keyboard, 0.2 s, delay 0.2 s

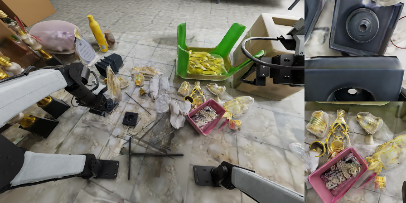R 331 236 211, 2 87 49, 100 1 -6, 98. L -295 463 237, -1 100 4, 96 2 -27, 74. Camera 541, -2 87 50, 100 2 0

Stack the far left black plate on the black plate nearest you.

L> d28 f2 s8 q1 x6
